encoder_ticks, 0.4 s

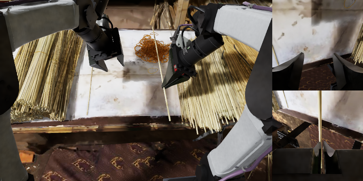R joints -4 96 74 -62 -32 1, 288 -158 131, 12 53 -84, -3 -85 -53, 4. L joints -24 110 91 -43 11 -30, 384 1 125, 34 -37 -87, -2 -92 38, 58. Camera -75 -4 571, 61 -11 -79, -10 -99 6
2003,3139,2886,1340,1681,2060,4,1774,3296,3078,1560,2177,1711,58

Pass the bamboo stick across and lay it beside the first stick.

2088,3161,2785,1555,1524,2206,0,1714,3302,3019,1718,2270,1570,63
